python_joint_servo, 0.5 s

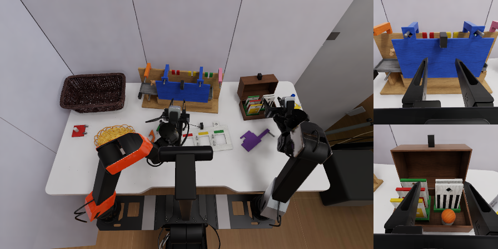R joints -18 109 -26 -77 25 -1, 435 -397 123, 98 12 -14, 12 -99 -2, 63. L joints -56 117 -47 -82 48 9, 378 28 192, 99 -10 8, -10 -99 0, 40. Camera -113 -1 855, 50 -1 -87, -1 -100 0
right.servo_j([-0.317, 1.911, -0.458, -1.339, 0.434, -0.021])
right.gripper.move(0.063)
left.servo_j([-0.976, 2.048, -0.827, -1.439, 0.841, 0.162])
left.gripper.move(0.040)

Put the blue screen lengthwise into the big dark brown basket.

right.gripper.move(0.062)
left.servo_j([-0.934, 2.091, -0.923, -1.371, 0.803, 0.152])
left.gripper.move(0.039)
